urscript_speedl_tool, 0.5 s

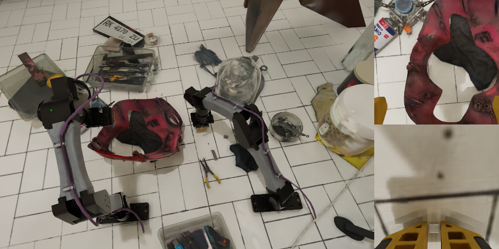R 54 971 547, 0 100 -2, 99 0 10, 7. L -338 674 416, -4 89 46, 100 0 10, 93. Camera 984, -1 87 50, 100 2 0

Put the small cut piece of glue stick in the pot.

speedl(in_tool([0.000, 0.000, -0.032, 0.00, 0.02, -0.01]), a=5) # right
rq_move(249) # right
speedl(in_tool([0.000, 0.000, 0.000, 0.00, 0.00, 0.00]), a=5) # left
rq_move(0) # left
